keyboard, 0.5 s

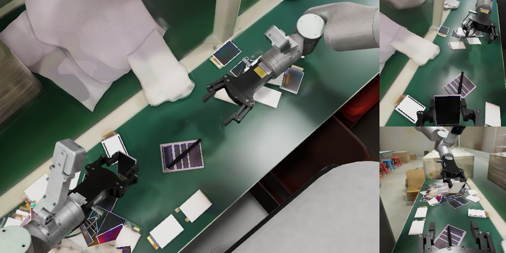R 61 706 277, -77 6 -64, -64 0 77, 60. L -133 712 156, 52 53 67, 84 -18 -51, 43. Camera 844, 0 95 32, 100 0 0

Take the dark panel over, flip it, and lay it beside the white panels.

R> a62 s50 k1 j1 L> d37 r30 w5 i22 e10 l9 x4
